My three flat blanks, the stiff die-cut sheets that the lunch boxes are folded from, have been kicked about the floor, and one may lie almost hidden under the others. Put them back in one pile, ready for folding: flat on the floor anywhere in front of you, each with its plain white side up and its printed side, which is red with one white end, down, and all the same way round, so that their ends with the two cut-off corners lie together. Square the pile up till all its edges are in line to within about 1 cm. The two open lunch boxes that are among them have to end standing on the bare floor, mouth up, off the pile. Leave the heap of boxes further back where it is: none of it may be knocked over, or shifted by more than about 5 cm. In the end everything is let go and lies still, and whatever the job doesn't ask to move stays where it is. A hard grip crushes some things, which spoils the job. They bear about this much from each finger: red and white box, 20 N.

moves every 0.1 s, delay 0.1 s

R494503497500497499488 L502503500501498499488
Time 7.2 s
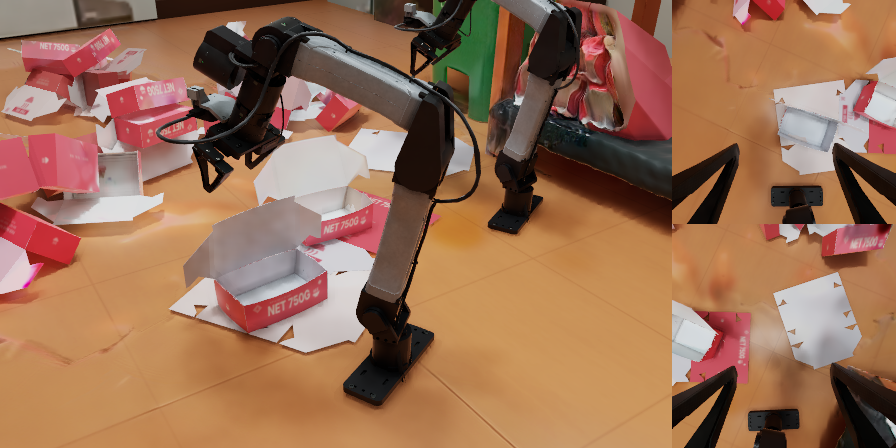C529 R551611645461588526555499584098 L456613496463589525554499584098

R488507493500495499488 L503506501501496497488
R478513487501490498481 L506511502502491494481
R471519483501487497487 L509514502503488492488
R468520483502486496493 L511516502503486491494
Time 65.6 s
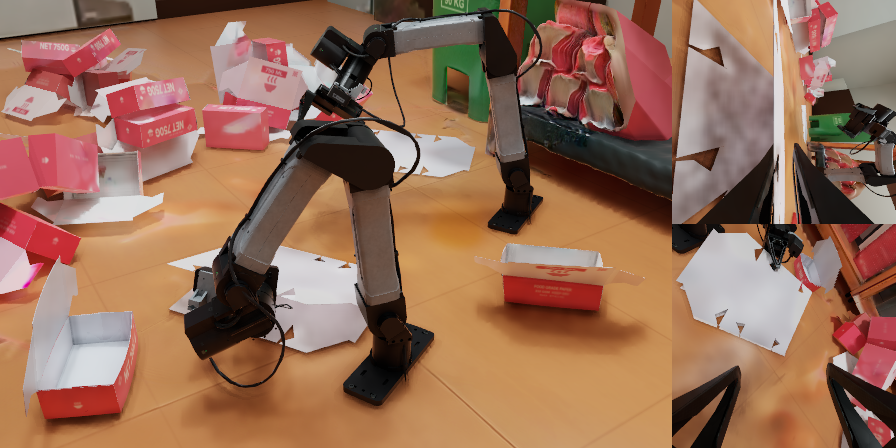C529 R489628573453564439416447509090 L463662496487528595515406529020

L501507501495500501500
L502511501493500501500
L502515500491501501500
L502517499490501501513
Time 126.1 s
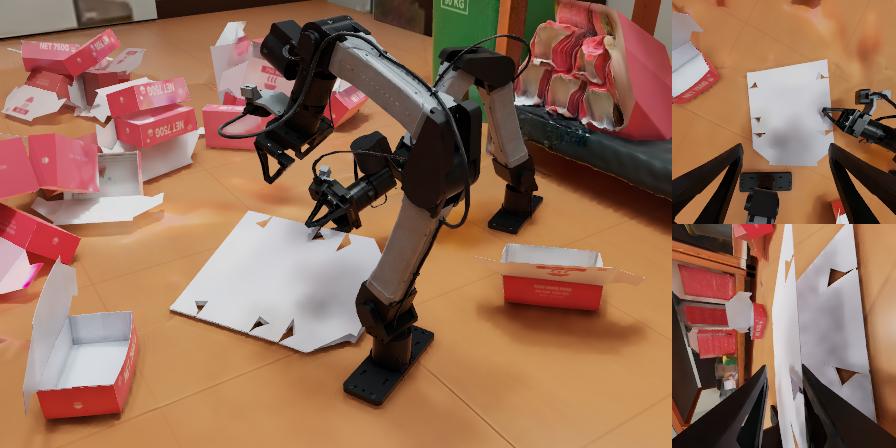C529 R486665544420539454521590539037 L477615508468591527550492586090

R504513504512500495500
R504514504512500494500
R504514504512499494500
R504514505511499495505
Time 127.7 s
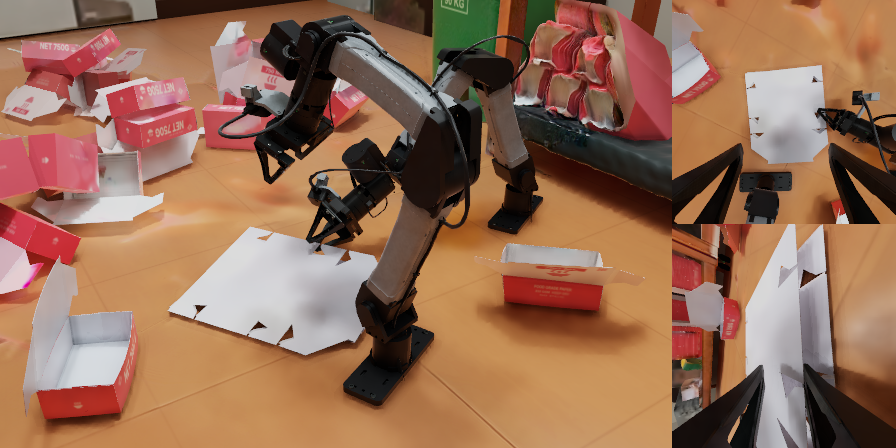C529 R487673545424553462528578556042 L477615508468591527550492586090

R515502522504499497500
R515487524503499498505
R514470521502499499505
R512457515501498500516
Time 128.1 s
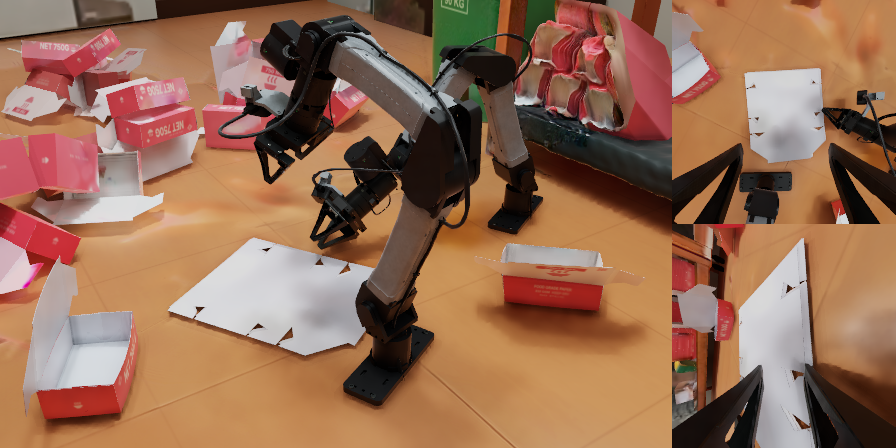C529 R489671551424555465529577557046 L477615508468591527550492586090

R513456512502498498514
R512458509502498496507
R509456507502498496500
R509461506503498495500
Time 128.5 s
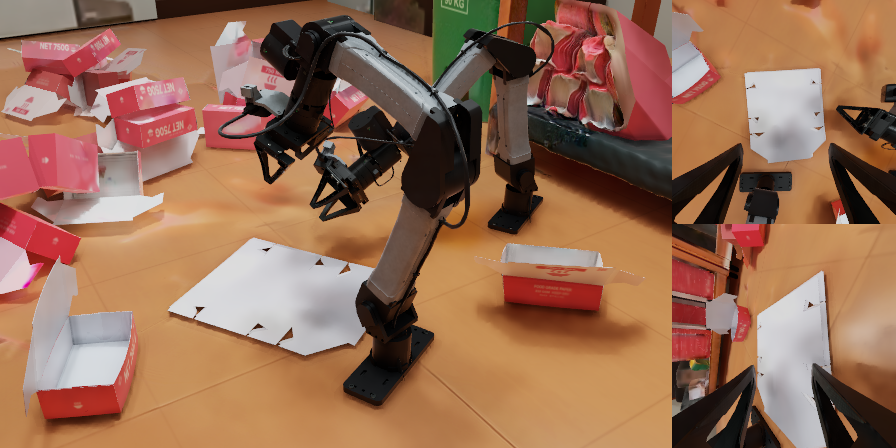C529 R489654552423552464527578556059 L477615508468591527550492586090

R510468507503498495500
R511484507503499494500
R512496507503499494500
R510502506503499495500
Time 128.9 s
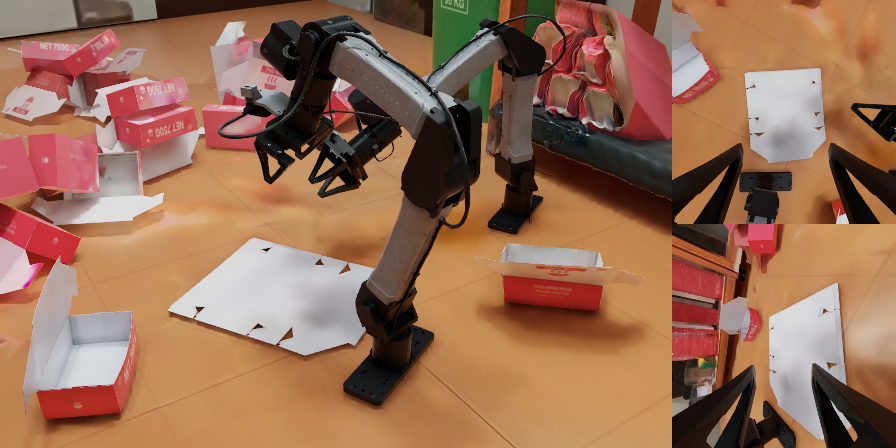C529 R489645553424554464528578556059 L477615508468591527550492586090

R508501506502499497500
R506497505
R506496504
R506496504
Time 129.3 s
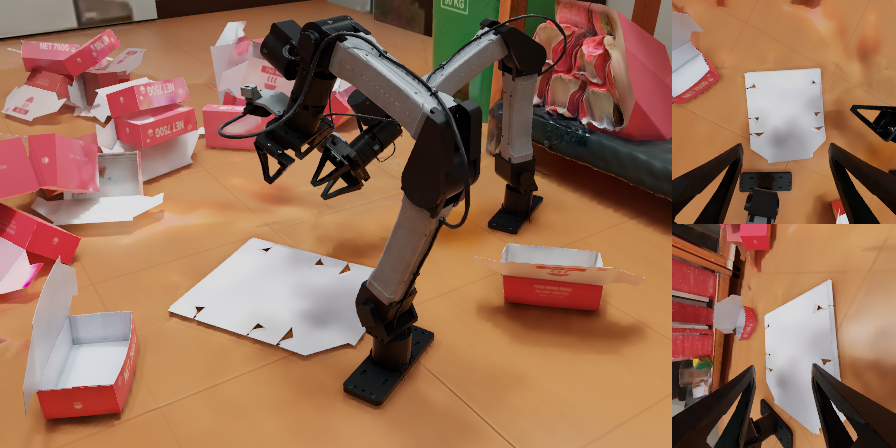C529 R490647553425556464530576557059 L477615508468591527550492586090

R505496504
R503497503
R502501502
R502503500
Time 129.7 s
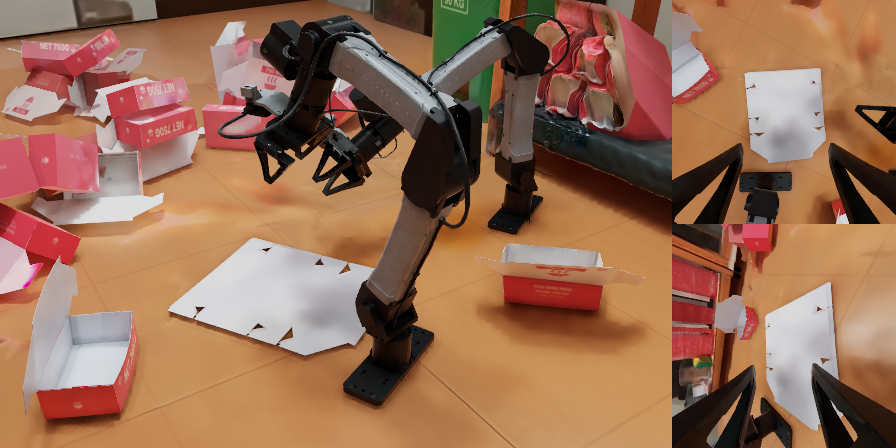C529 R491645554425556464529576558059 L477615508468591527550492586090

R501502500
hold
hold
L497508498499499499484
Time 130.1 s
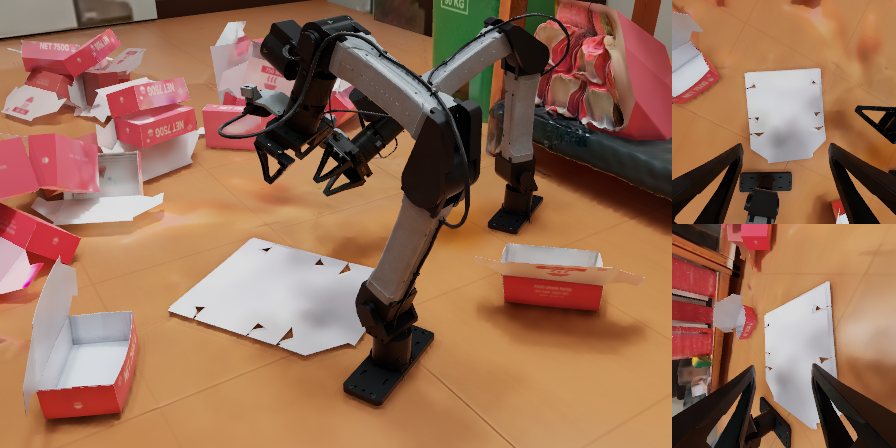C529 R491645554425556464529576558059 L477615508468591527550492586090

L494515495497498498484
L489528491495496496474
L485538488493496494482
L483542487493496494490
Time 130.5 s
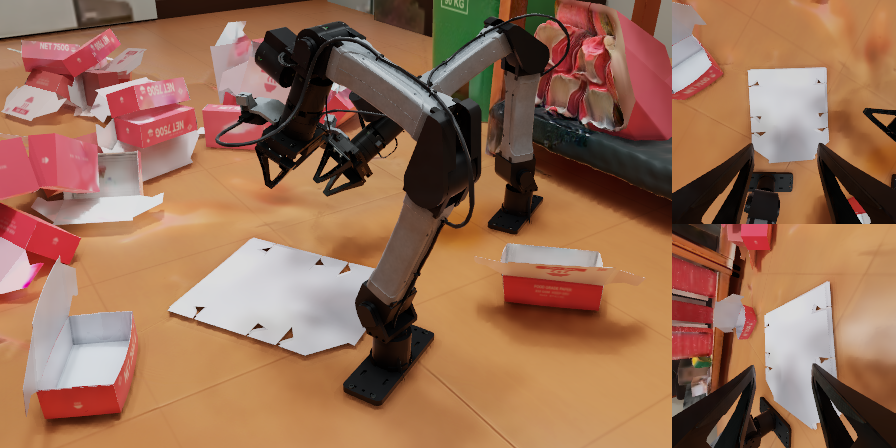C529 R491645554425556464529576558059 L474621505469593522545494589058

L482542487494496493482
L482543488494497493483
L482544488494497492491
L487534492495499494500
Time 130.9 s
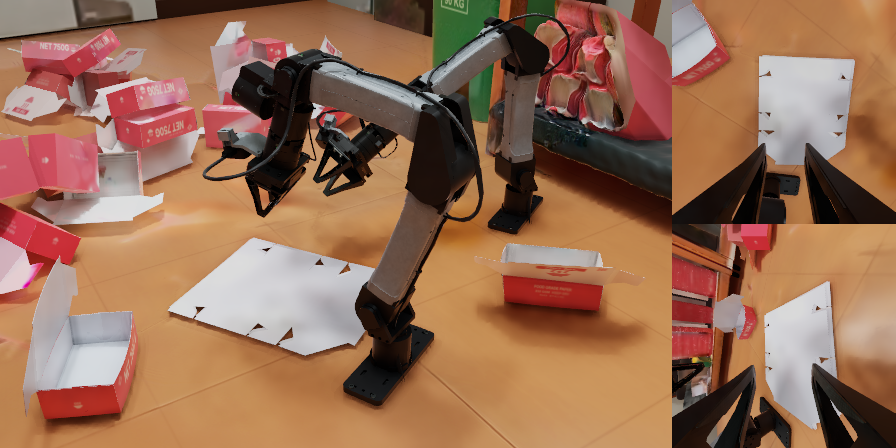C529 R491645554425556464529576558059 L468633499474596513538497592041

L488534491496499494482
L487537488496498493482
L487544483495497491491
L490536487495498492500
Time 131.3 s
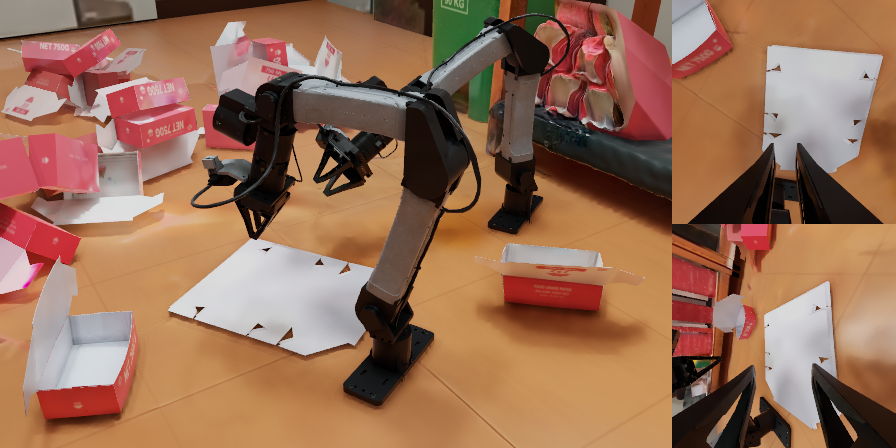C529 R492645554425556464529576558059 L464643495479597508533499594024

L491535487496498492485
L491536485497498492485
L491544480496497489493
L495537485497498490500
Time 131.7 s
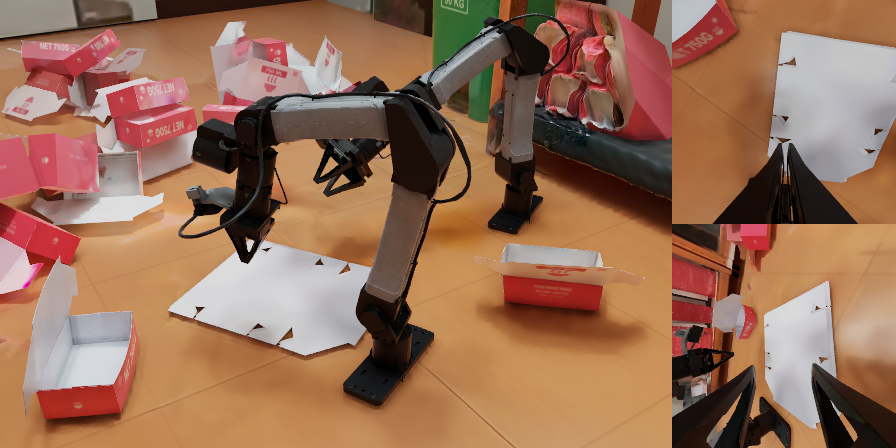C529 R492645554426556464529576558059 L460652489486599504528501596008

L495536486498499491493
L496534486499499492493
L497536484498498491500
L499534487498498491500
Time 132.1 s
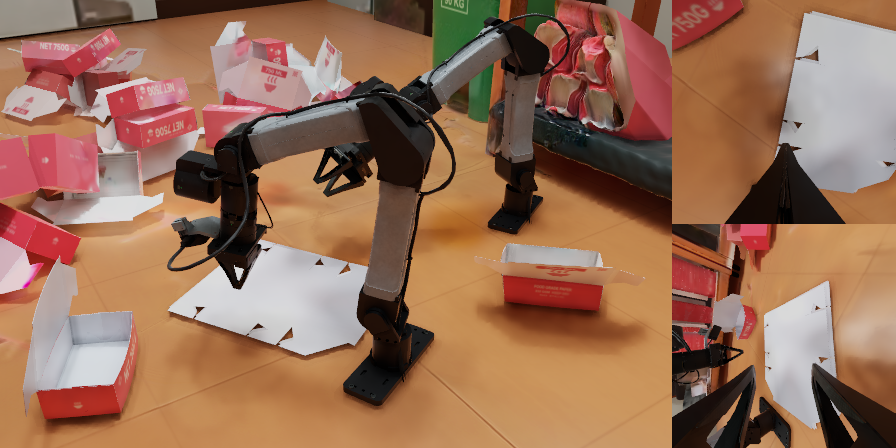C529 R492645554426556464529576558059 L456661484492600501524501597000

L502524493499500493500
L504521495499501494500
L506520496500501494500
L508522495499500493500
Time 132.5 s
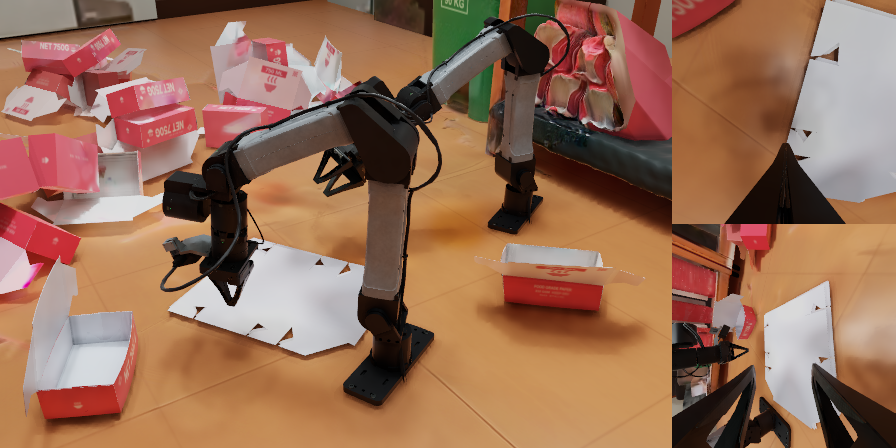C529 R492645554426556464529576558059 L454666482494600501523501597000

L509522495499500493500
L509520496500500494500
L509519497500500494500
L509517497500501494500
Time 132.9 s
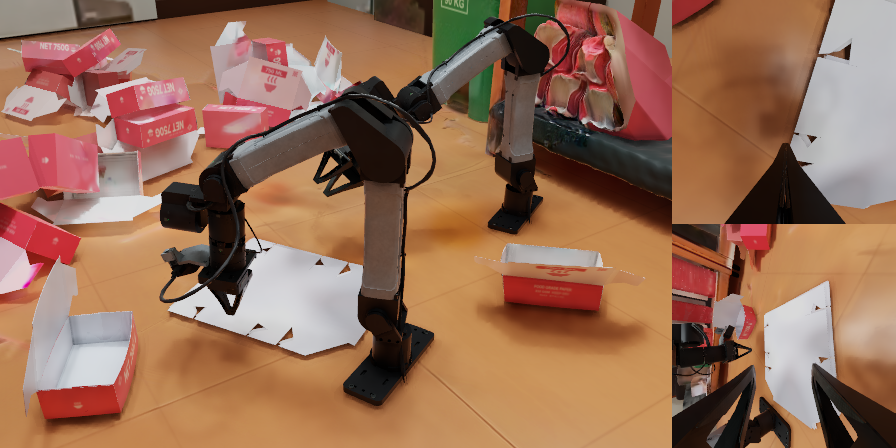C529 R492645554426556464529576558059 L454670481495600500522501598000

L509517499499501494500
L510517499499501494500
L511515499499501494500
L511513499499501494500
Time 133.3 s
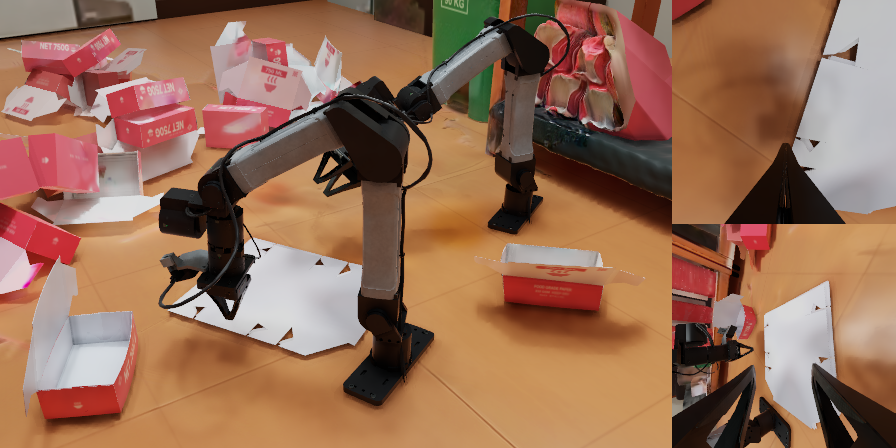C529 R492645554426556464529576558059 L453672481495600500522501597000

L511511499499501494500
L512511499499501494500
L512511498499501494500
L512511498499501494500
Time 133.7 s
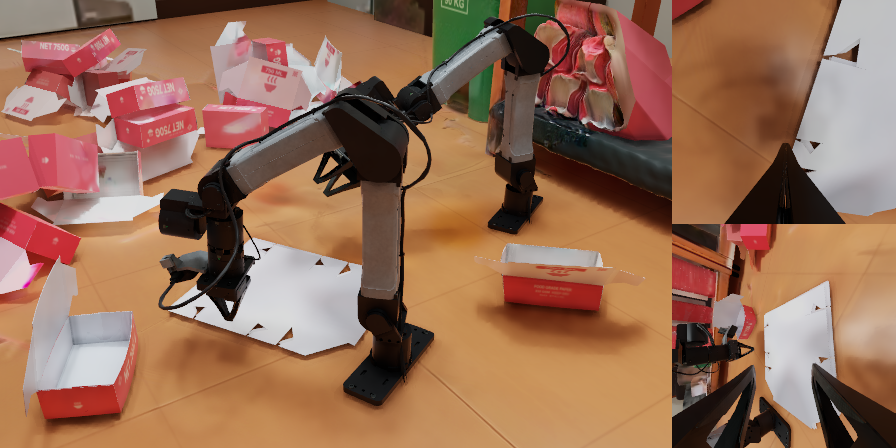C529 R492645554426556464529576558059 L453672481495600500522501597000

L510508499500501495500
L507505499500500496500
L505501500
L504501500
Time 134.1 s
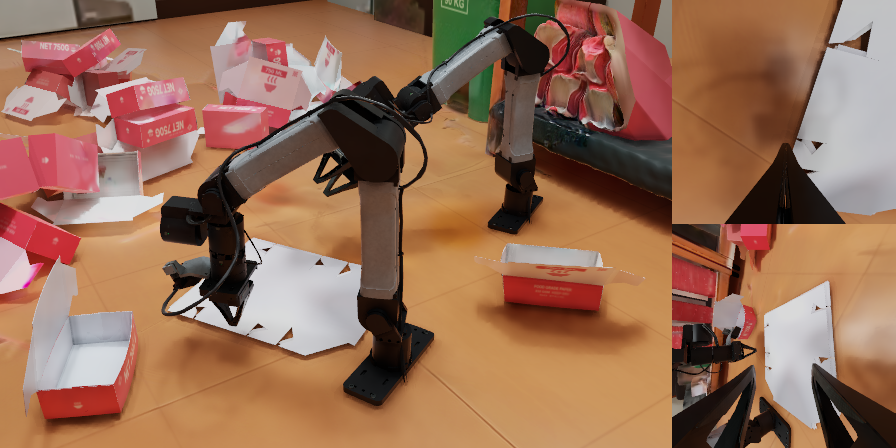C529 R492645554425556464529576558059 L455675481498600500523500597000

L504500500
L503500500
L502500500
hold
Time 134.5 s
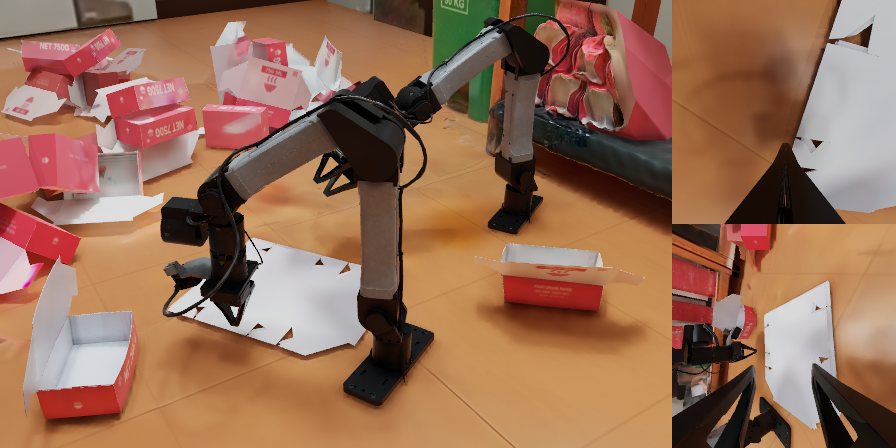C529 R492645554425556464529576558059 L455675481499600500523500597000

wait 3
L500502500
L500505500
L500511501
L499515503
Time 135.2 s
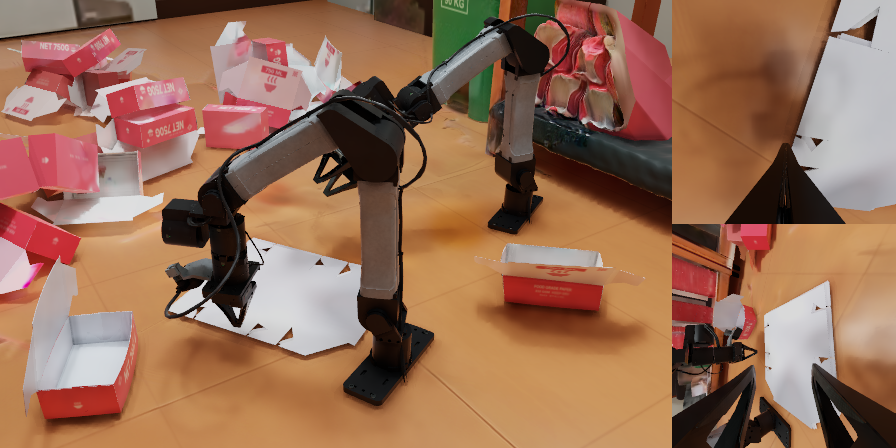C529 R492645554425556464529576558059 L457676481501600500523500597000

L496512503
L494511504501500503500
L492509504501500504500
L493510504501500504500
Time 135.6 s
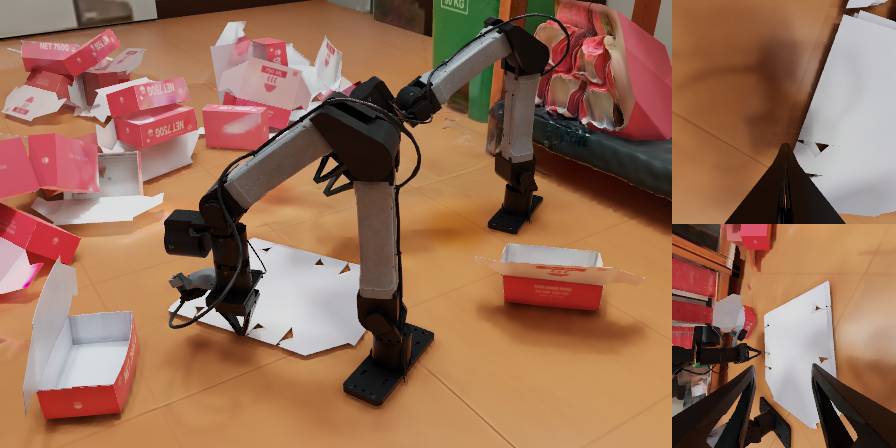C529 R492645554425556464529576558059 L458680480503600500523500597000

L493510504500500503500
L493509504500500503500
L493507504500500504500
L494506503500499504500
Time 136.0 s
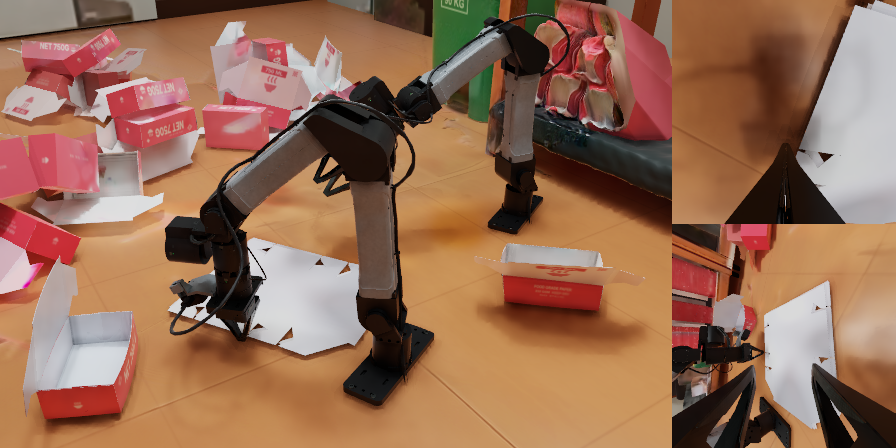C529 R492645554425556464529576558059 L458683481503600500523500597000

L493506503500499504500
L492504503500499503500
L493503503
L494502503
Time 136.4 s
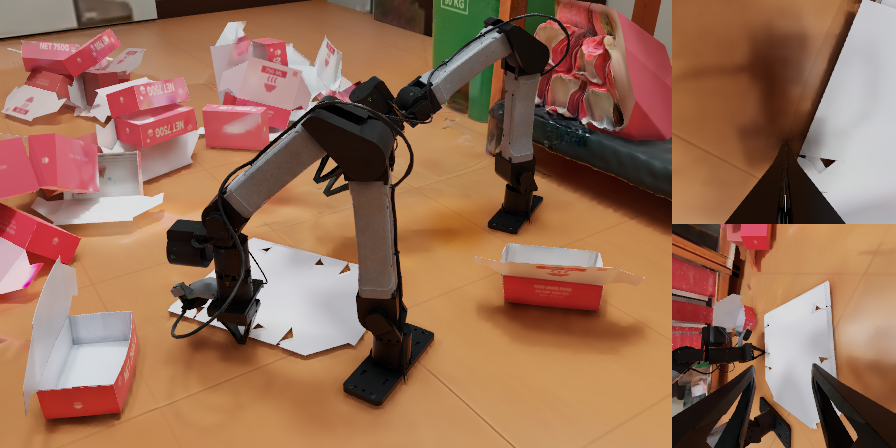C529 R492645554425556464529576558059 L458684481502600500523500597000

L494502502
L494502503
L494502503
L494502502
L494502503
L494502502
L496502502
L496502502
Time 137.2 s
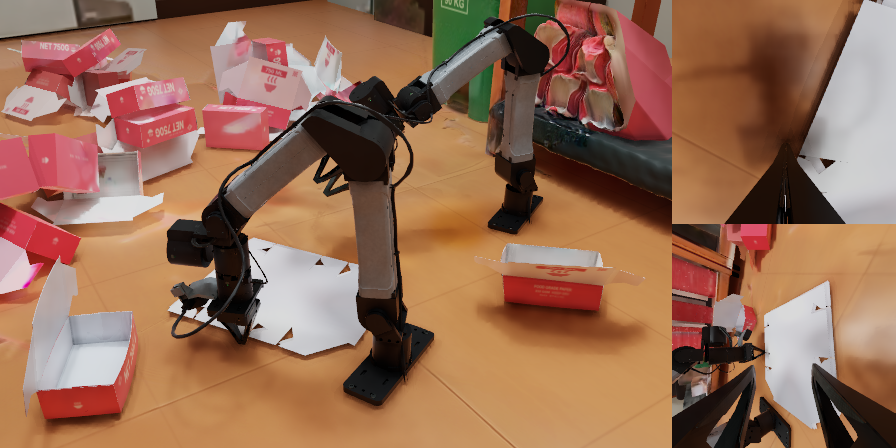C529 R492645554425556464529576558059 L458684481502600499522500598000

L496502502
L496502502
L496502502
L496502502
L496502502
L496502502
L496502502
L496502502
L496502502
L496502502
L497501503
L498501505
L499501507
L501501509
L503501511
L505501511
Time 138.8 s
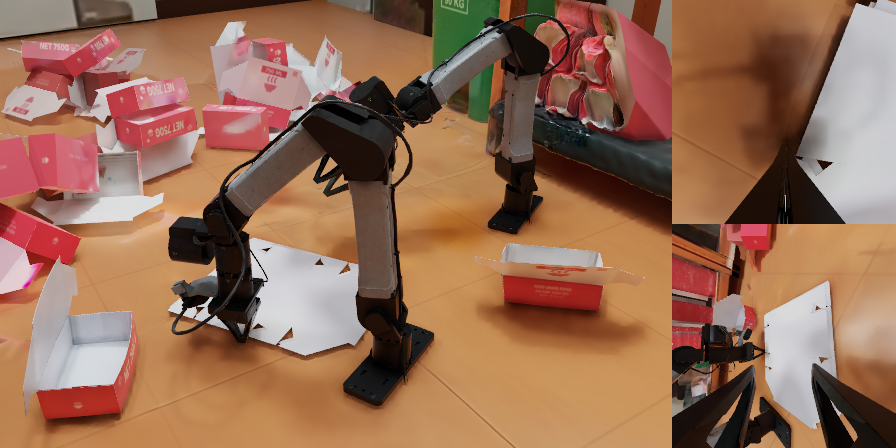C529 R492645554425556464529576558059 L457684482501600498523502597000

L506501509
L507501509
L509501510503500500500
L510501510503500499500
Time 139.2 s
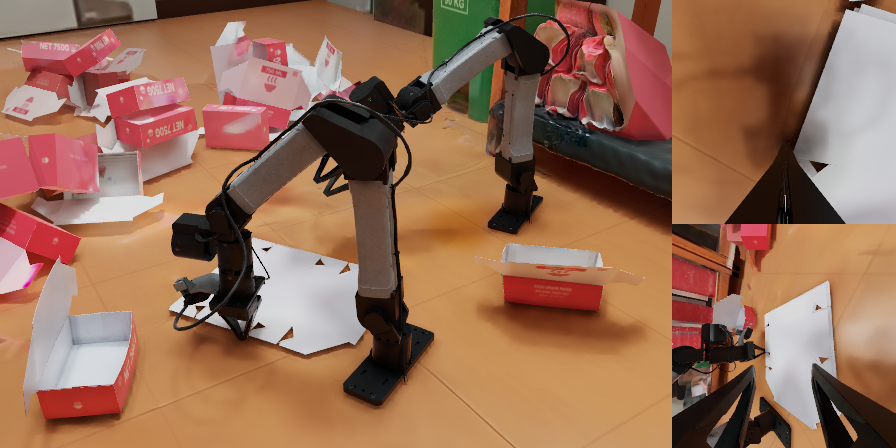C529 R492645554425556464529576558059 L458684484499600497522503597000

L510501509503500499500
L508501507503500499500
L507501505503500499500
L507501504503500498500
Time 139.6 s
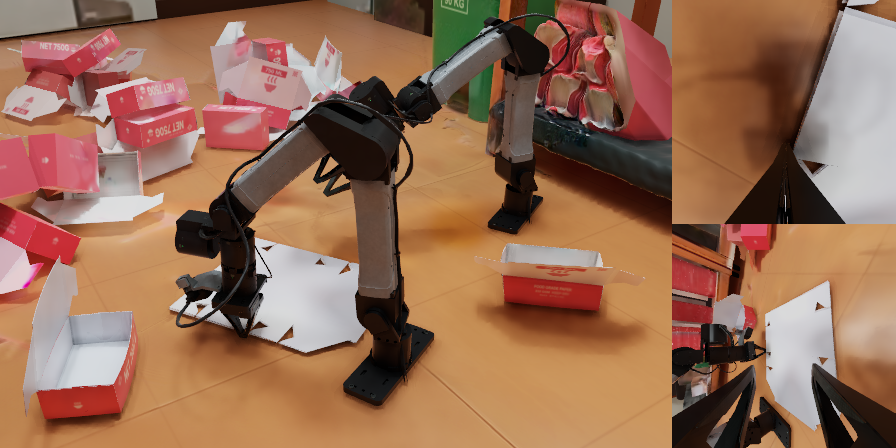C529 R492645554425556464529576558059 L458684485498600498522503597000

L507501504502500498500
L507501504502500498500
L507501504502500498500
L507501504502501498500
L507501503502501498500
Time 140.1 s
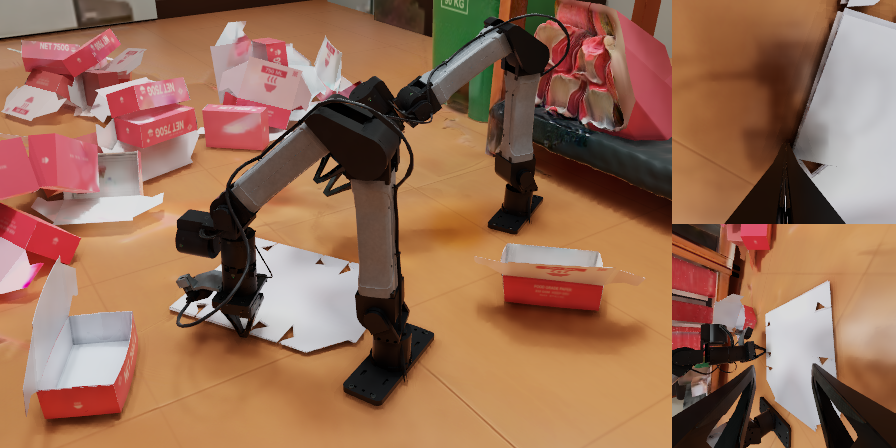C529 R492645554425556464529576558059 L458684485498600498522502597000

L507501503502501498500
L507501503502501498500
L507501503502501498500
L507501503502501498500
L507501503502501498500
L506501502502501498500
L505501500502501498500
L502500497502501498500
L500500493502501498500
L497499490502501498500
L494498487
L493498486
L493498486
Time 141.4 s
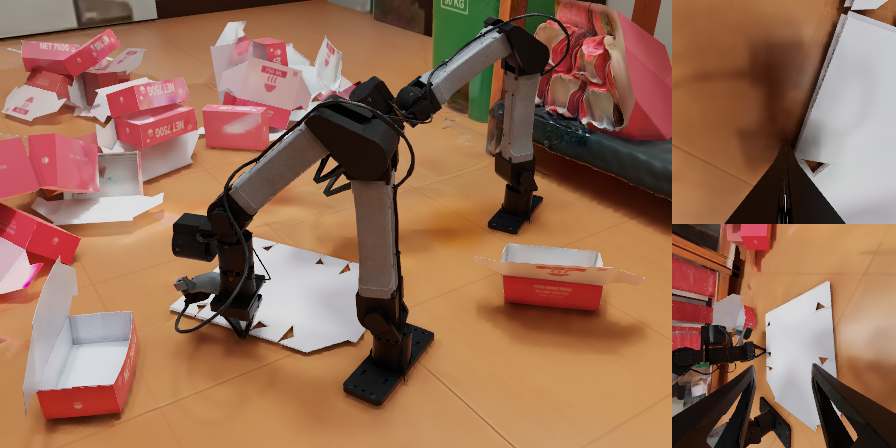C529 R492645554425556464529576558059 L457684484499600502522498598000

L495497489
L496497490
L496490491
L496483491
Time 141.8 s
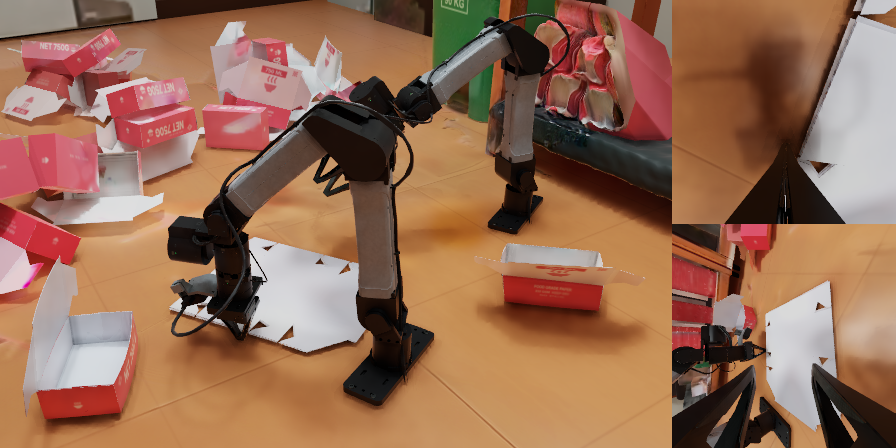C529 R492645554425556464529576558059 L457684483500600503523497597000

L496468492
L496456492
L497448492
L500445492
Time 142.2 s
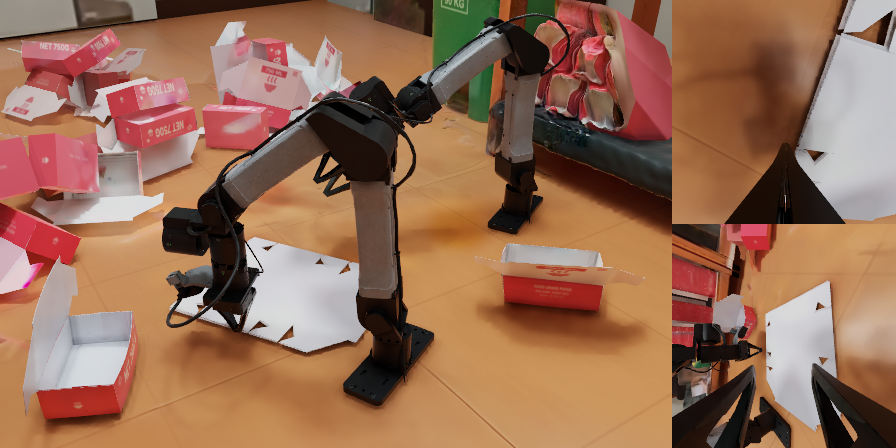C529 R492645554425556464529576558059 L455676484500600503523497597000

L503455491497500500514
L506466490497500499506
L509471495497502501517
L509470501498503504511
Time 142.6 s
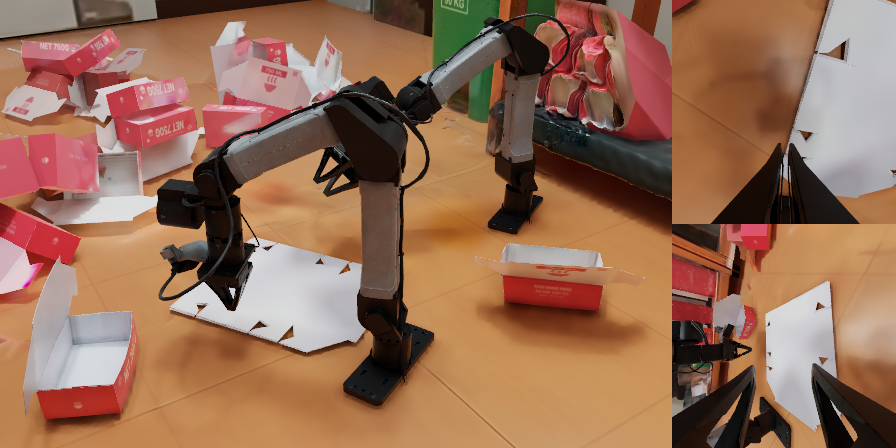C529 R492645554425556464529576558059 L455667483501600503523497597011

L511454513500506510527
L513441524501508514519
L518432530503508517528
L522429529504507517519
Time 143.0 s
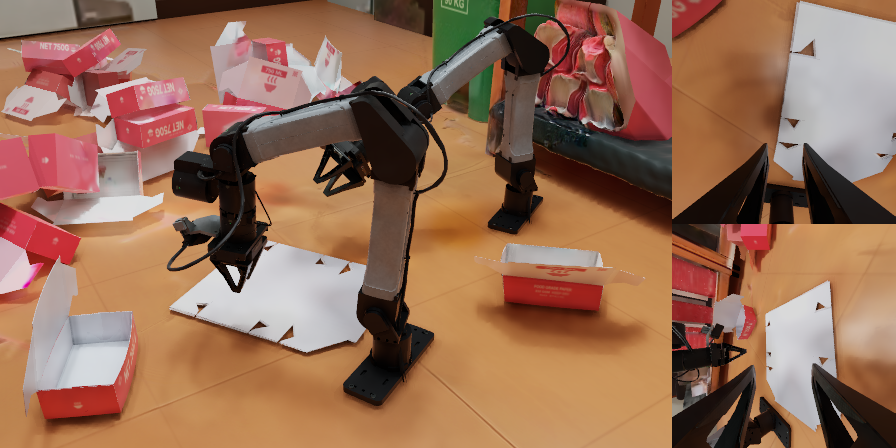C529 R492645554425556464529576558059 L459654492490599506533497594046

L526431525505506515528
L527432522506506514519
L529432519507506513526
L530432517508505513517
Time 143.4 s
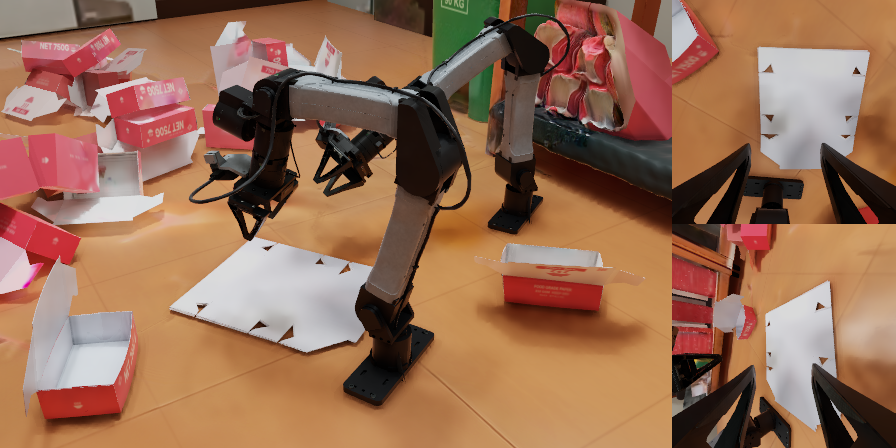C529 R492645554425556464529576558059 L468634504478596517544495589081

L527439512508504511509
L524447506507502509500
L515466498503500506500
L508479494501498505500
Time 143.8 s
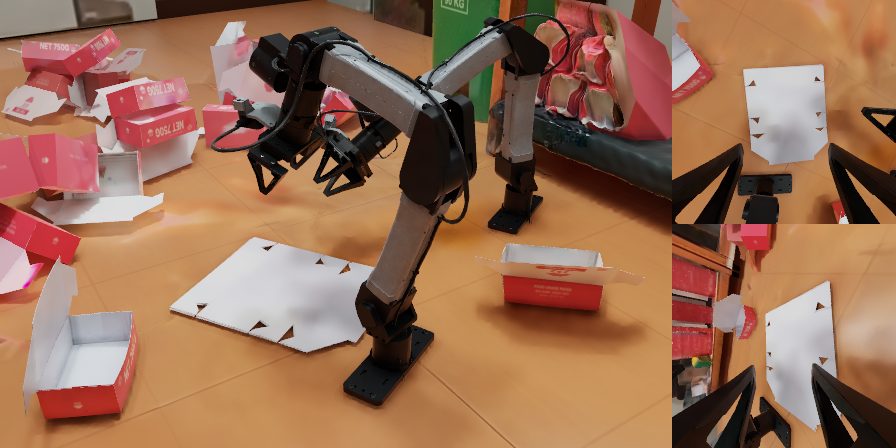C529 R492645554425556464529576558059 L476618510471592528551490585090

L503488491500497504500
L501489491500497504500
L500488492501498505500
L499488493501499505500
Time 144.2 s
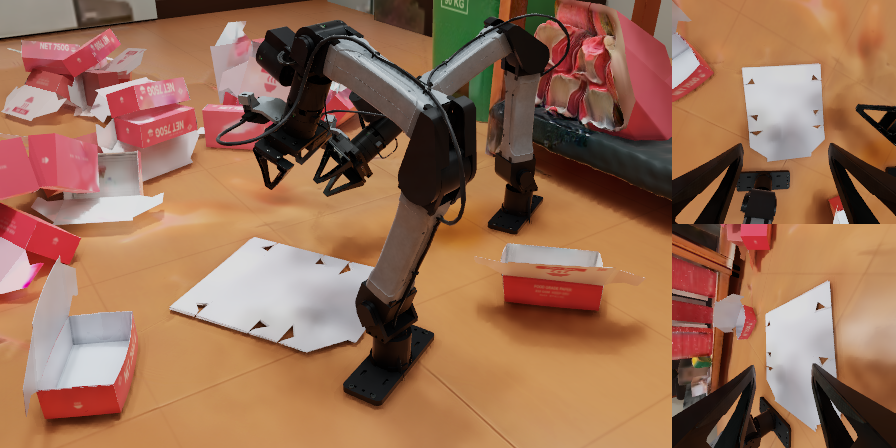C529 R492645554425556464529576558059 L477618509472592526550491586090

L499487493501499505500
L499489494501499505500
L499492496500499504500
L499497497
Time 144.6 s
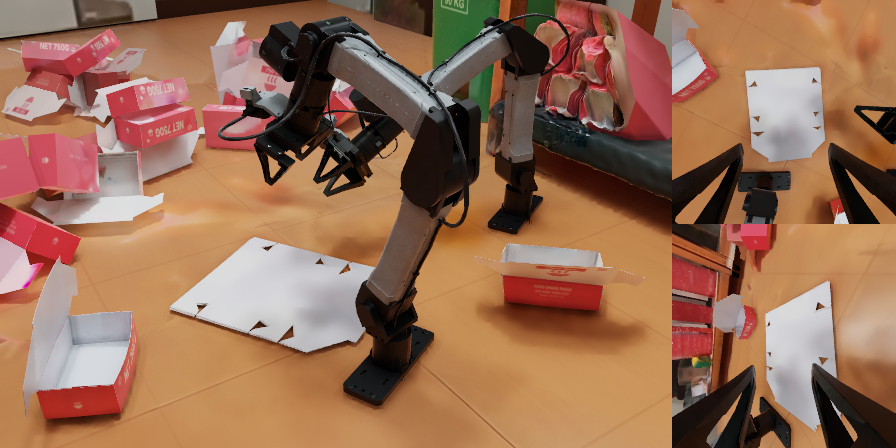C529 R492645554425556464529576558059 L477615508468591527550492586090

hold
hold
L499501502
L499501502
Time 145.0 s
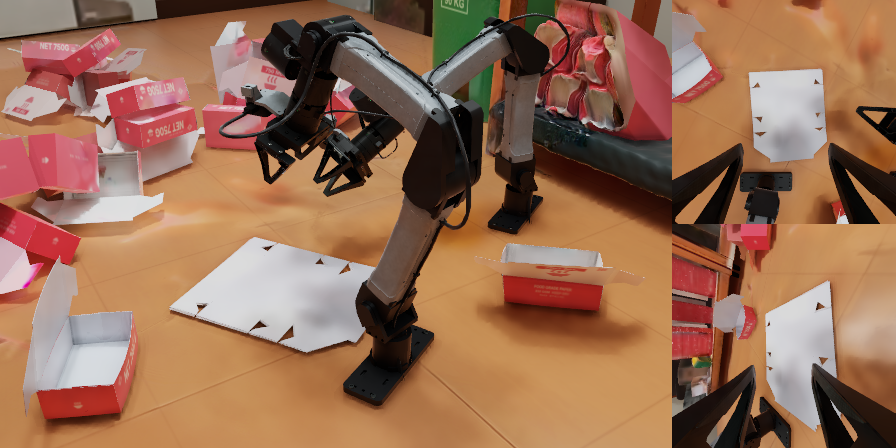C529 R492645554425556464529576558059 L477614507467591526549493587090

L499501502
L500501502
hold
hold
hold
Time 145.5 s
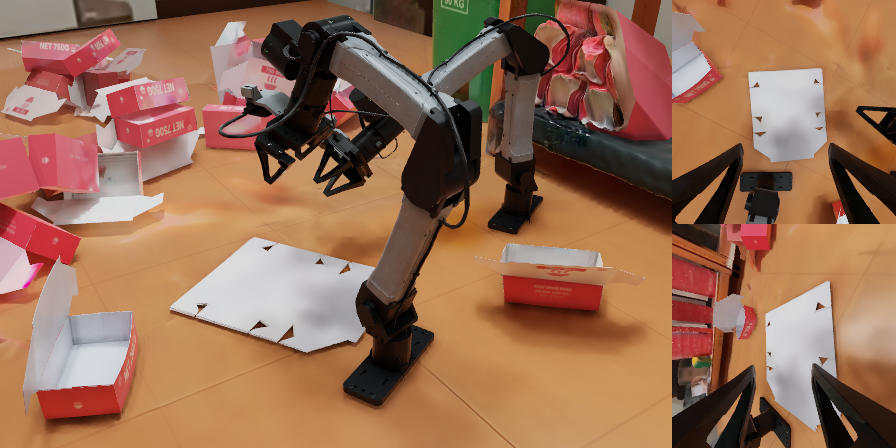C529 R492645554425556464529576558059 L477615508467591526550493586090

hold
hold
hold
hold
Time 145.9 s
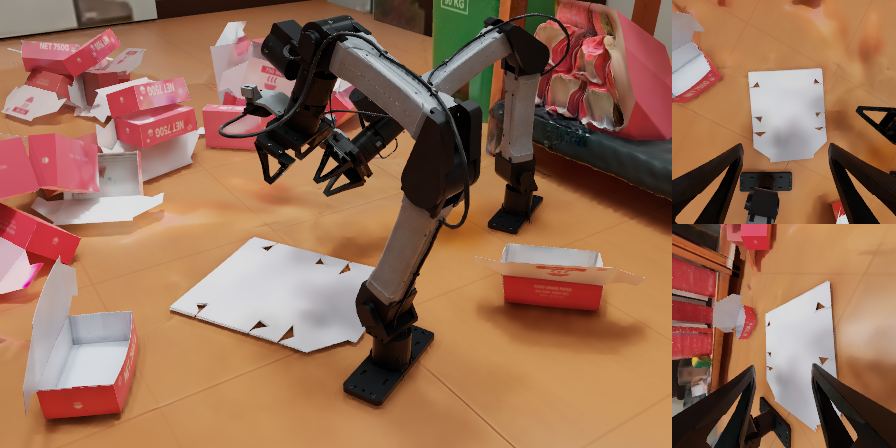C529 R492645554425556464529576558059 L477615508467591526550493586090

hold
hold
hold
hold
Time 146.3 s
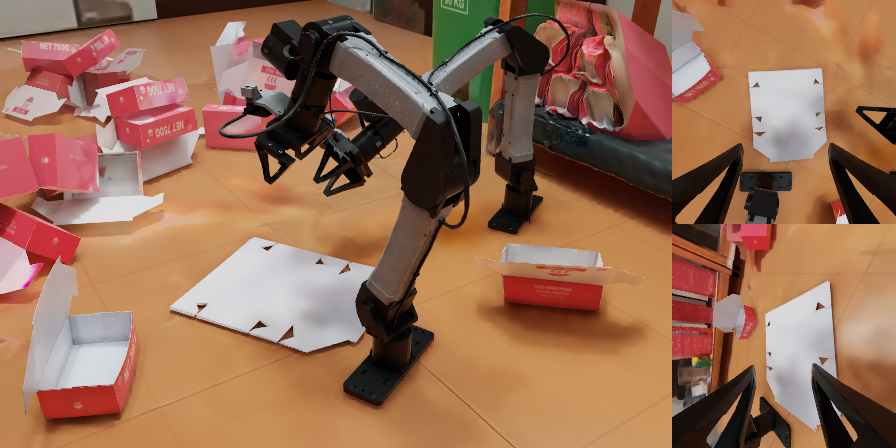C529 R492645554425556464529576558059 L477615508467591526550493587090

hold
hold
hold
hold
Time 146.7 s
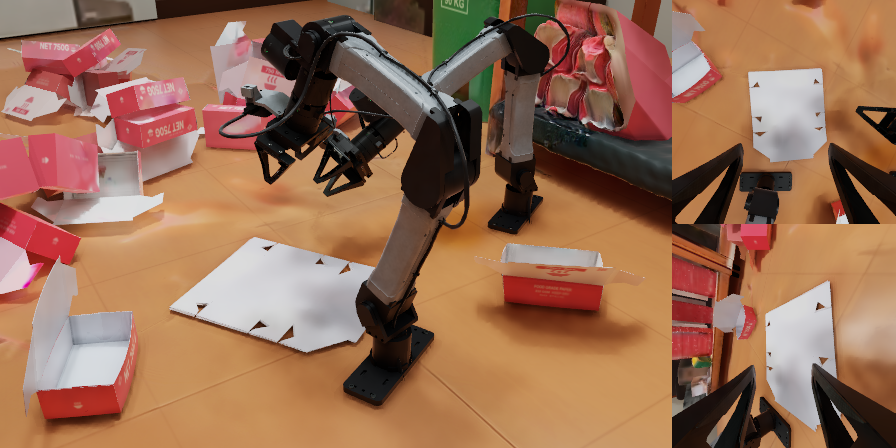C529 R492645554425556464529576558059 L477615508467591526550493587090

done
